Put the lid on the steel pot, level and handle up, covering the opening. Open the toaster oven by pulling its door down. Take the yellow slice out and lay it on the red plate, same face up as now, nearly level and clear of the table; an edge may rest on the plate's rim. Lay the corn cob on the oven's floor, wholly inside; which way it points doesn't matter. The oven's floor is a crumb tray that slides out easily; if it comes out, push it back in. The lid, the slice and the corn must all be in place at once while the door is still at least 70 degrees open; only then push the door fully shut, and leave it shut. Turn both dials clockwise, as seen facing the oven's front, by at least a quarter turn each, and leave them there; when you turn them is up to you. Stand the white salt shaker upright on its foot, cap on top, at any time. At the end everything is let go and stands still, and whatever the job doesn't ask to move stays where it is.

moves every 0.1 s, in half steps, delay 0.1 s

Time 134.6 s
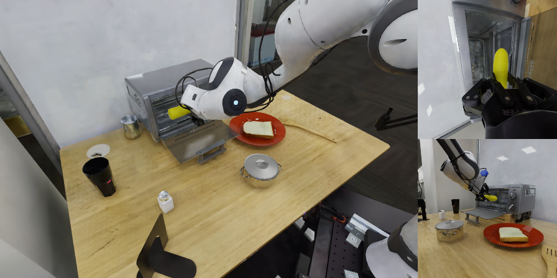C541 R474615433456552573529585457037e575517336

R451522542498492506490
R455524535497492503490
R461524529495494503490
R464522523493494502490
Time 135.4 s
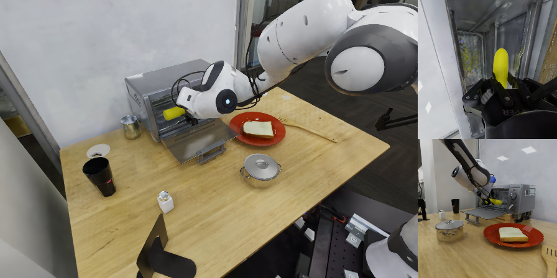C541 R467623442452553570531585456037e569529344

R479512507
R479512507498496499490
R480512505
R482508503
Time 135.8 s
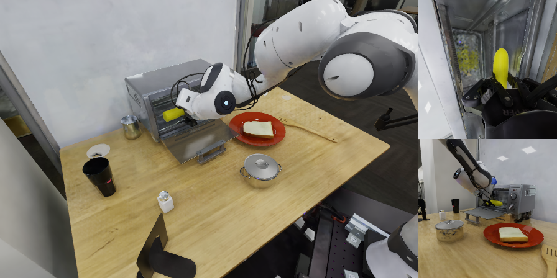C541 R466625443452553569531584456037e568532346

R485506500
R488502499
R489500495
R489500495
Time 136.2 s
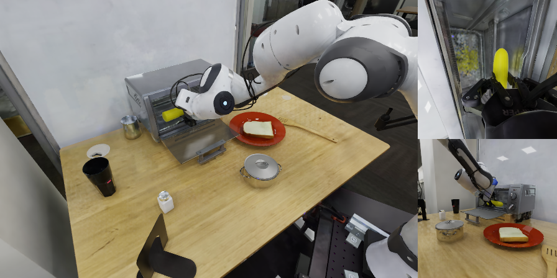C541 R465626444451553569531585457037e568533347

R491500493
R491500493
R491500493
R491500493
R491500493
R491500493
R493500496
R496500499
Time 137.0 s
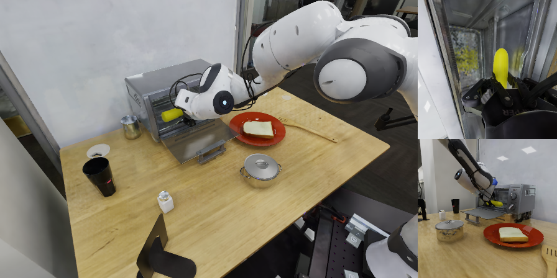C541 R464626444451554568532584456037e568534347

hold
hold
hold
R498496501500500500514
R498492501500500500511
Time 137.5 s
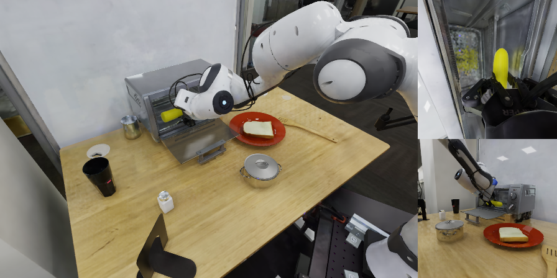C541 R464626443451554568532584456037e567534347

R497488503502500501511
R499488502502500501506
R505488497503500503500
R508482494
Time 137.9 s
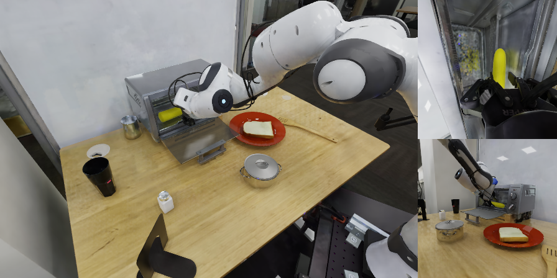C541 R463625444450554568531584457048e568534347

R514474487507504504500
R517468482507506506500
R526458472509508507500
R535450464507510506500
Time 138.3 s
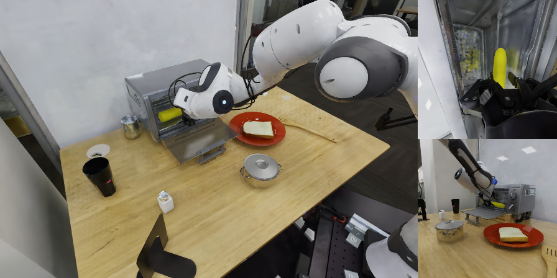C541 R463625443450553569531585458048e568533347

R548446453507512506500
R561446444507512504500
R579454433507514504500
R591462426507514504500
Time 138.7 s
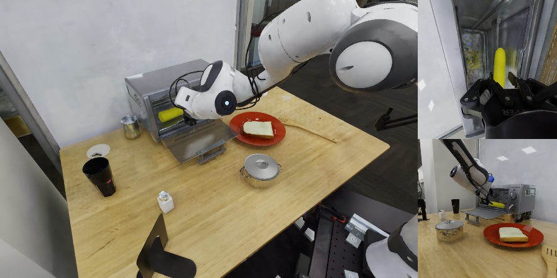C541 R466620439451551571529586458048e571526343

R598468426505512504500
R603470423505512504500
R606468424507512504500
R602468425507512506500
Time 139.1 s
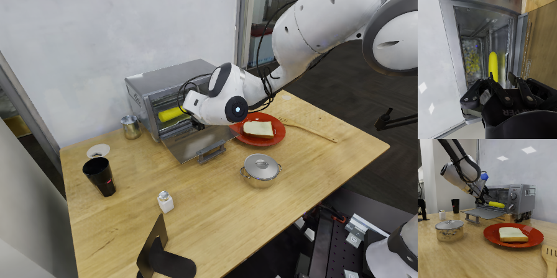C541 R476619430455551573528586457048e576517336

R603468423507512506500
R600466424507510506500
R597466429507510506500
R578466445507508506500
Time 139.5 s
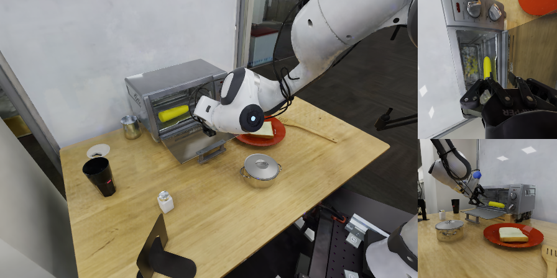C541 R487618421458551575526586456048e582509330

R570466451506508508500
R559468458508506508500
R556472462508506508500
R550474464506506508500
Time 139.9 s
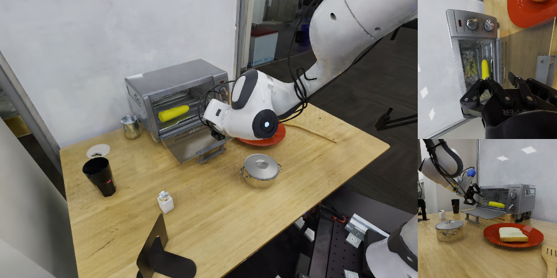C541 R494617416460551576525586456048e587504326

R544474469506504508500
R539472473506504508500
R536474477506504508500
R533474478506504508500
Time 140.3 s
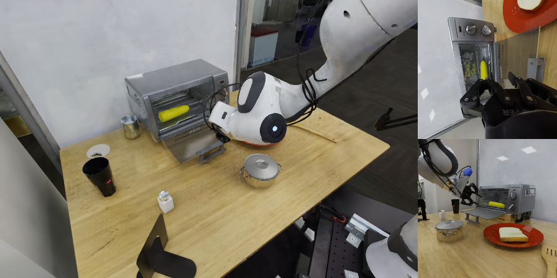C541 R499617412461551577525586456048e590502324

R531474478506504508500
R529476479506504508500
R523476484506504508500
R520476487506504508500
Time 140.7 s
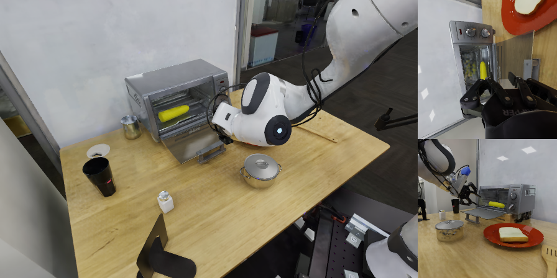C541 R501617410462551577525586456048e592501322

R517478490506504508500
R517478492506504508500
R515478492506504508500
R515478492506504510500
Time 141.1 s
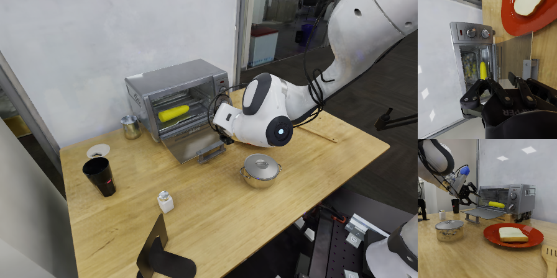C541 R502616410462550578525586456048e593501322

R515478492506504510500
R515478492504504507500
R513478491504504507500
R513478491504502507500
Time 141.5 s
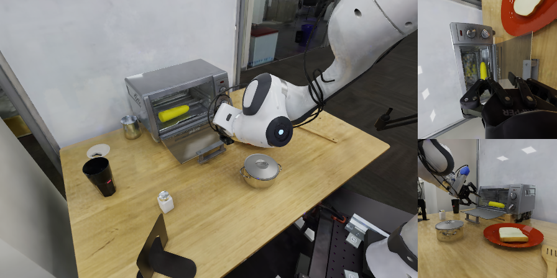C541 R502616410462550578524587456048e593501322

R513480491504502507500
R515480492504504507500
R515480492504504507500
R515480492504502507500
R515480492504502507500
R515480492504504507500
R515480492504504507500
R515480492504502507500
R515480492504502507500
R515480492504504507500
R515480492504504507500
R515480492504502507500
R515480492504502507500
R515480492504504507500
R515480492504502507500
R503490466502504507460
R492500440501504504460
R482508416499504504460
R488502430501502502464
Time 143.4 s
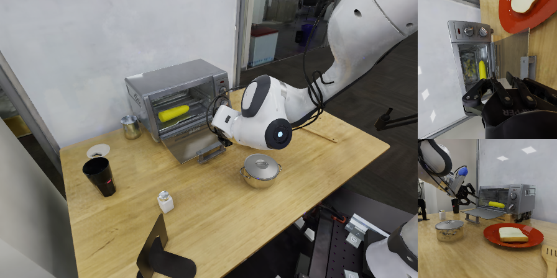C541 R500618405462551577523586455031e593500321

R490504431500502500473
R494508434500504500482
R489512426499504498491
R495508443
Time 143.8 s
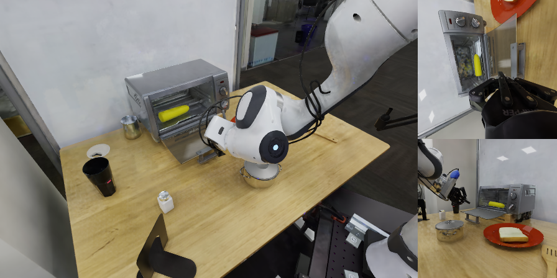C541 R496621394461554575524584451000e591501319

R492510440
R491516437501504498500
R485522427499504496500
R492514446
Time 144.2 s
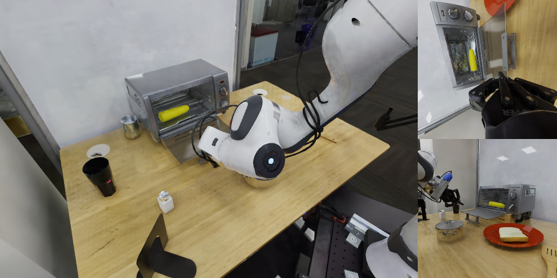C541 R492624384462557573525582449000e589501317

R493528457
R495544465502504499500
R499568481
R498584493504504501500
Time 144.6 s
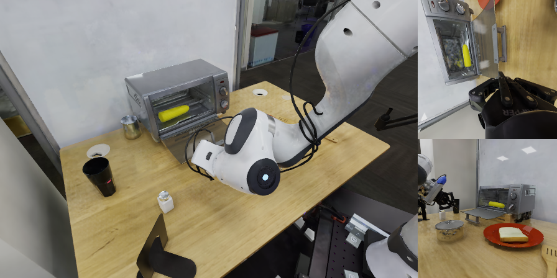C541 R489629375463559572527581448000e586503316

R493582509505504504500
R487574517507504506500
R478552525506502508500
R473532530506502508500
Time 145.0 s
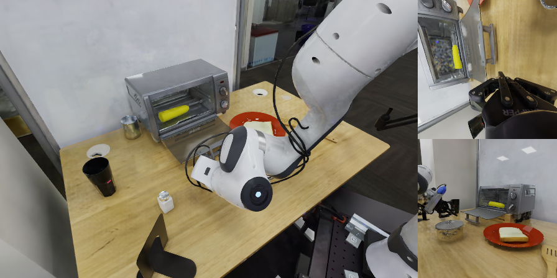C541 R490642375466561572529580446000e578508319

R469512535506500508500
R472500542506500508500
R473492546506500508500
R472490548504500507500
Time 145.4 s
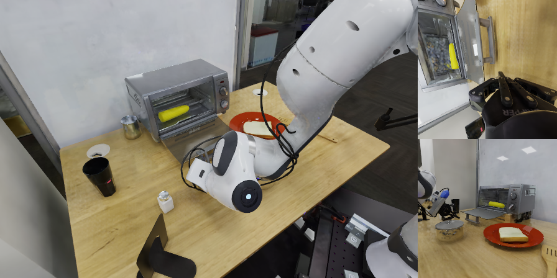C541 R486646378466560572528580447000e573512321

R473488544504500507500
R474486542503498505500
R478478535503498503500
R481472530505498504500
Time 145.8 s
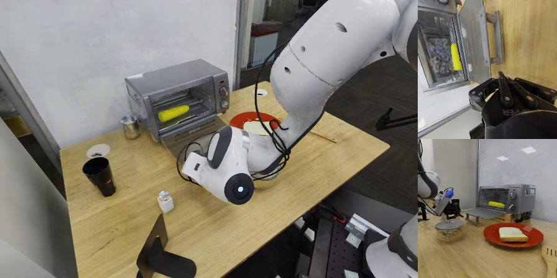C541 R482645384465559573525581447000e571514323

R487458523507498504500
R493450517507498504500
R496430513511498505500
R499410512513498506500
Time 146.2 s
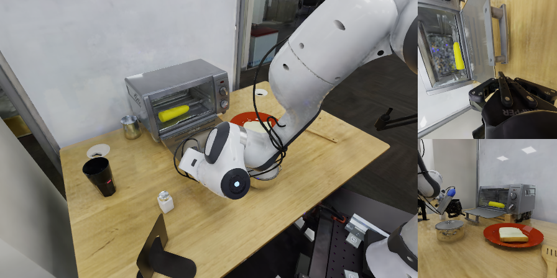C541 R480643386464558574525582448000e572514323

R500382515517496505500
R501366517522496502500
R500354523529492494500
R498350531533488486500
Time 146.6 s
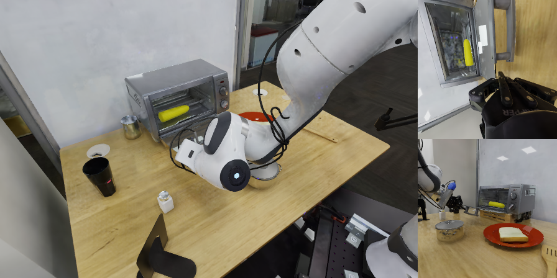C541 R477631388462553575526585454000e575510322

R489358539539486480500
R483366547542484474500
R472382556545484473500
R463394564545484471500
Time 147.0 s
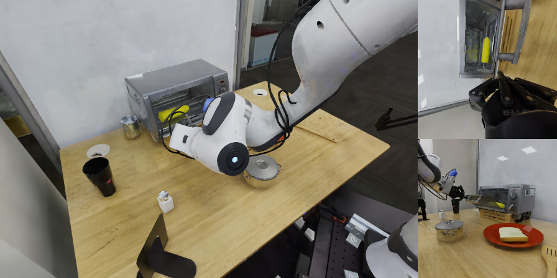C541 R473614393460545580539587471000e581506319

R455412571544484471500
R450424573544484471500
R459448559535488479500
R455466556532490482500
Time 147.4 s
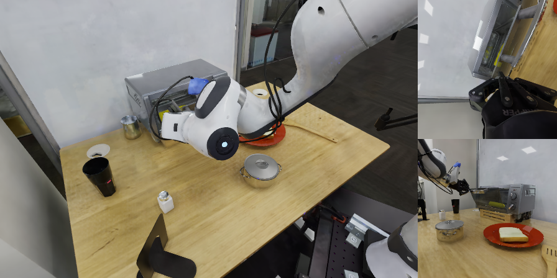C541 R467602403459537584554583490000e580506320

R453476555532490482500
R452480559530490481500
R453482557528492483500
R463484544522494489500
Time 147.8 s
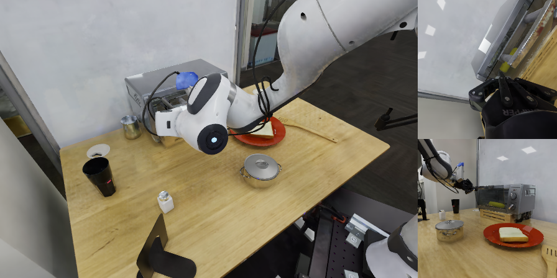C541 R462600409458532585562578501000e576510322

R466486538517494492500
R470488533514494494500
R474488532514496496500
R479488523511496497500
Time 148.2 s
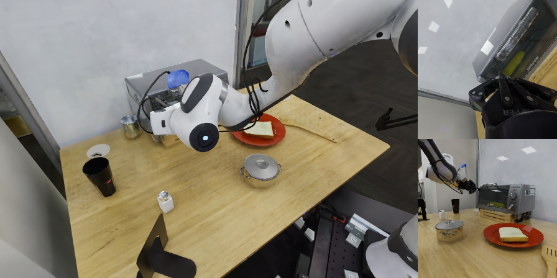C541 R458599416459528587567573508000e572514324

R482490520509496496500
R484490518509496498500
R484490520509496498500
R484490520507496498500
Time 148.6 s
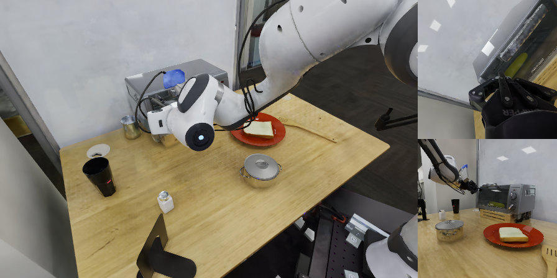C541 R456600418459527587569571511000e570516325

R483490522507496496500
R485490517507496498500
R490490512506496500500
R493490509
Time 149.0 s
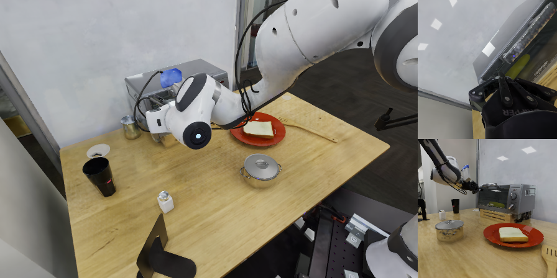C541 R454600420459526587571570513000e569517326

R494490507
R494490507
R494490507
R494490507
R494490507
R494492507
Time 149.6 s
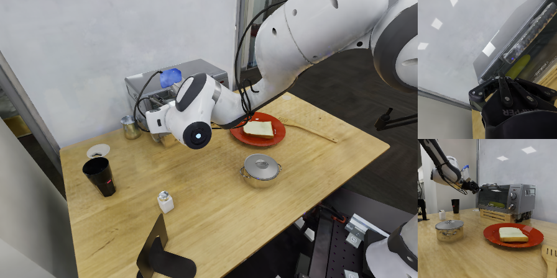C541 R454600420458526587571569513000e569518326

R508484479504498501540
R521476454504498501540
R522476450503498503538
R538466432503498503529
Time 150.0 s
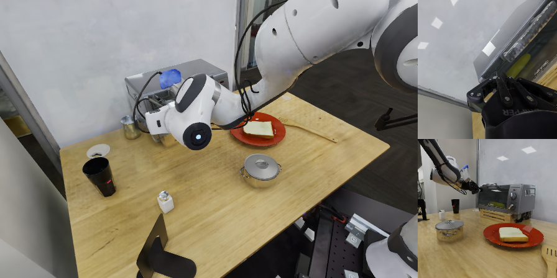C541 R453600419458526587571569514015e569517326

R554458419503500503520
R555460430505502504512
R564458427506502502500
R573460425506504500500
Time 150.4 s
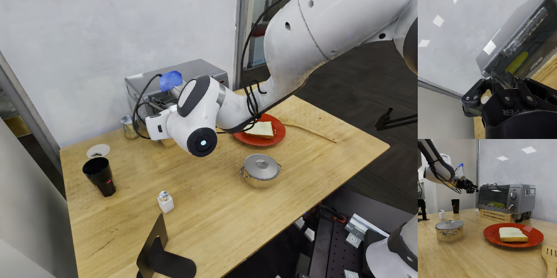C541 R455597410456526586571568515040e572513322

R589472456512502487500
R601482487517500476500
R609490518524498465500
R613494536528496460500
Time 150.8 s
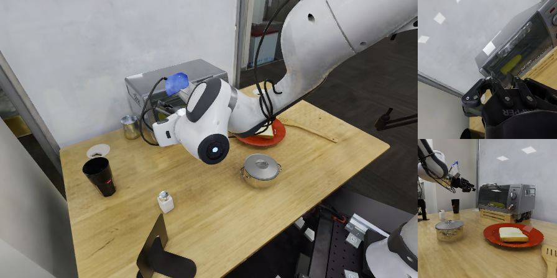C541 R462596405457526586575564518040e577508319

R611496541529494456500
R607496542529494454500
R603494541529494454500
R601492541529494456500
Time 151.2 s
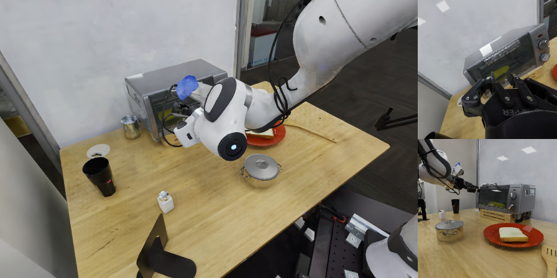C541 R477599414461525589588539528040e581506320

R599492538529492456500
R599492538529492456500
R599492538529492456500
R597492538529492456500
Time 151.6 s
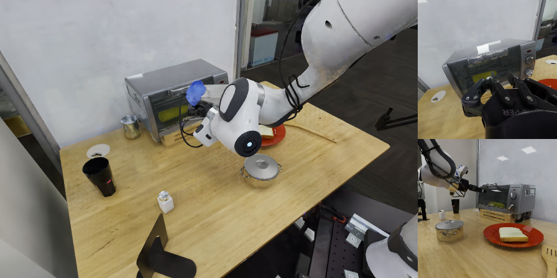C541 R489602422463523590593512535040e583505321

R596492537529492456500
R594492537529492456500
R593492539527492462500
R591492540524492465500
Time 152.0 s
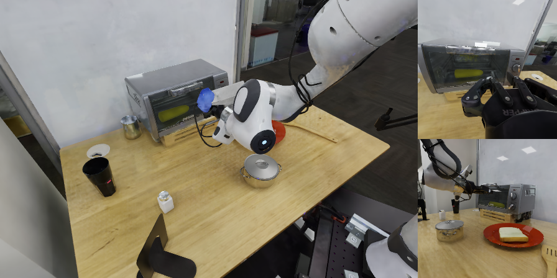C541 R501604430465520591591484538040e585504323

R568490525519494478500
R562490530511496489500
R561494536507498496500
R558496539506498500500
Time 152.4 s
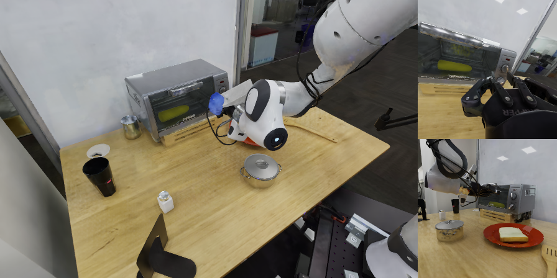C541 R512606438465518592587469539040e587504325

R557502549
R551510556502498507500
R531508538500498508500
R504506537500498508500
